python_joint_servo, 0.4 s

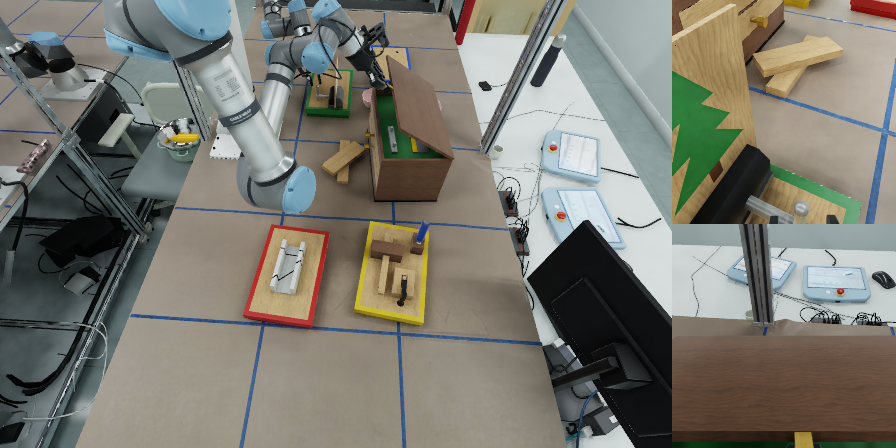R joints 34 -50 120 -101 77 63, 534 -118 342, 64 5 -77, 7 -100 0, 14. L joints -11 -81 -113 -164 -84 -17, 265 232 125, 29 -65 -71, -91 -41 0, 36. Camera 415 -1131 1006, -2 57 -82, 100 5 1
right.servo_j([0.589, -0.880, 2.094, -1.766, 1.344, 1.092])
right.gripper.move(0.014)
left.servo_j([-0.195, -1.421, -1.967, -2.867, -1.460, -0.291])
left.gripper.move(0.036)

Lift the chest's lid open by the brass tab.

right.servo_j([0.639, -0.831, 2.080, -1.795, 1.385, 1.065])
right.gripper.move(0.000)
